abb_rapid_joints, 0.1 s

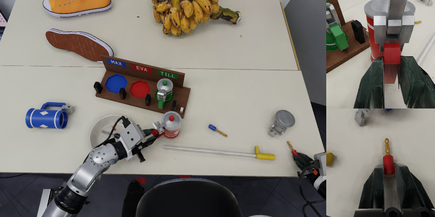R joints 22 -49 -35 21 30 6 57, 178 -403 14, 80 16 -58, 20 -98 1, 12. L joints -9 52 -16 -32 -39 27 -26, 256 44 78, 46 -82 -33, -87 -49 0, 14. Camera 79 30 678, 39 -2 -92, -5 -100 0
T_ROB_R: MoveAbsJ [21.9,-48.6,-35.4,21.1,30.3,6.0,57.2], vmax, fine, tool0;
T_ROB_R: g_MoveTo 12.3;
T_ROB_L: MoveAbsJ [-9.0,51.6,-15.6,-31.7,-39.4,26.6,-26.4], vmax, fine, tool0;
T_ROB_L: g_MoveTo 14.0;

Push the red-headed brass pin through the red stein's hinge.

T_ROB_R: MoveAbsJ [23.8,-49.4,-37.5,17.2,31.9,9.3,57.0], vmax, fine, tool0;
T_ROB_R: g_MoveTo 0.0;
T_ROB_L: MoveAbsJ [-13.1,51.3,-14.2,-34.9,-43.9,33.5,-22.5], vmax, fine, tool0;
T_ROB_L: g_MoveTo 0.0;
